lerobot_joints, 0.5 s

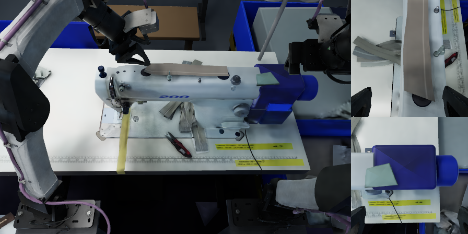R joints -14 75 91 -79 -5 -12, 276 -337 319, 47 -2 -88, -1 -100 2, 90. L joints -19 110 114 -76 37 63, 357 52 279, 3 -66 -75, -100 -3 -1, 69. Camera -134 -1 758, 52 -4 -85, -2 -100 4
{"right_j1.pos": -13.8, "right_j2.pos": 75.0, "right_j3.pos": 91.4, "right_j4.pos": -79.0, "right_j5.pos": -5.1, "right_j6.pos": -12.0, "right_grip.pos": 100, "left_j1.pos": -19.4, "left_j2.pos": 109.6, "left_j3.pos": 113.5, "left_j4.pos": -75.8, "left_j5.pos": 37.5, "left_j6.pos": 63.0, "left_grip.pos": 77}

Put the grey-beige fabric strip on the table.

{"right_j1.pos": -13.8, "right_j2.pos": 75.0, "right_j3.pos": 91.4, "right_j4.pos": -79.0, "right_j5.pos": -5.1, "right_j6.pos": -12.0, "right_grip.pos": 100, "left_j1.pos": -19.9, "left_j2.pos": 110.2, "left_j3.pos": 114.7, "left_j4.pos": -77.8, "left_j5.pos": 39.6, "left_j6.pos": 63.7, "left_grip.pos": 76}
